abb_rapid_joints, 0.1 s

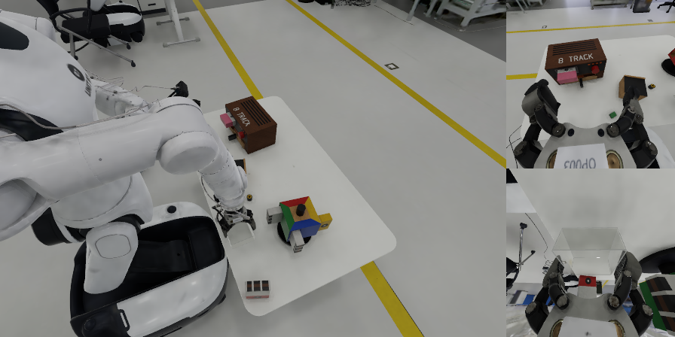R joints -1 -94 -77 -75 5 -13 28, 377 -196 31, 0 -21 -98, 100 0 0, 99. L joints 112 -42 -62 -119 53 33 2, 399 239 220, 95 -10 -29, -10 -99 0, 120. Camera 281 -559 865, 24 57 -78, 92 -39 0
T_ROB_R: MoveAbsJ [-0.7,-93.7,-76.7,-74.6,4.7,-12.9,27.9], vmax, fine, tool0;
T_ROB_R: g_MoveTo 99.0;
T_ROB_L: MoveAbsJ [112.2,-41.9,-61.8,-118.7,52.8,33.4,1.9], vmax, fine, tool0;
T_ROB_L: g_MoveTo 120.2;

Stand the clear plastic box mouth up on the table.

T_ROB_R: MoveAbsJ [-0.8,-93.8,-76.7,-74.7,4.6,-12.9,27.8], vmax, fine, tool0;
T_ROB_R: g_MoveTo 95.9;
